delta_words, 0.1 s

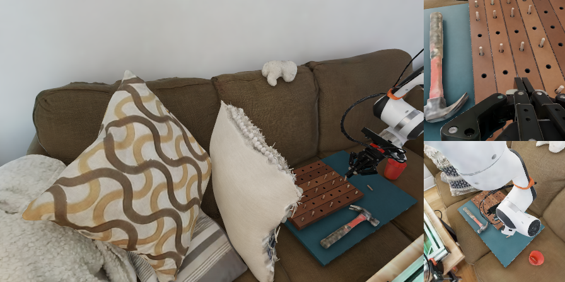R 591 728 771, -70 65 -30, -36 5 93, 4. Camera 880, 3 60 80, 100 -5 0

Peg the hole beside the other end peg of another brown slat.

R left 1 down 30 near 6 tipaway 1 ccw 4 tipleft 6 close 4
